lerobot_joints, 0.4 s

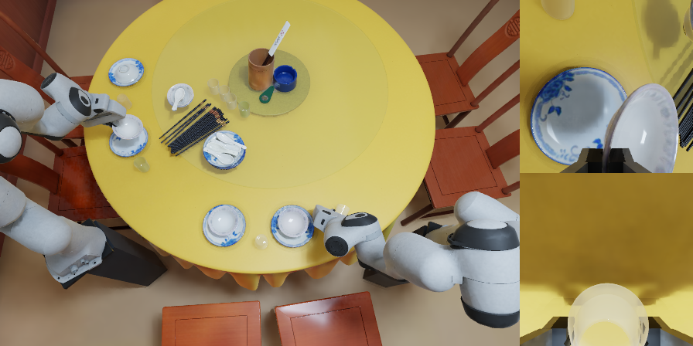R joints 70 39 -49 -147 -13 155 -5, 122 -295 27, 57 -25 -78, 40 91 0, 47. L joints 21 7 21 -144 -42 144 74, 450 593 143, -1 -35 -93, 2 -93 35, 4. Camera -225 -5 1264, 39 2 -92, 1 -100 -1
{"right_j1.pos": 70.2, "right_j2.pos": 38.7, "right_j3.pos": -49.1, "right_j4.pos": -146.7, "right_j5.pos": -13.1, "right_j6.pos": 154.6, "right_j7.pos": -5.2, "right_grip.pos": 60, "left_j1.pos": 20.9, "left_j2.pos": 7.0, "left_j3.pos": 20.9, "left_j4.pos": -143.9, "left_j5.pos": -42.2, "left_j6.pos": 144.3, "left_j7.pos": 73.6, "left_grip.pos": 5}

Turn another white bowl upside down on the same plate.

{"right_j1.pos": 69.2, "right_j2.pos": 33.6, "right_j3.pos": -50.5, "right_j4.pos": -148.6, "right_j5.pos": -13.5, "right_j6.pos": 155.7, "right_j7.pos": -8.1, "right_grip.pos": 47, "left_j1.pos": 16.1, "left_j2.pos": -3.8, "left_j3.pos": 18.3, "left_j4.pos": -150.7, "left_j5.pos": -34.2, "left_j6.pos": 147.9, "left_j7.pos": 55.5, "left_grip.pos": 0}
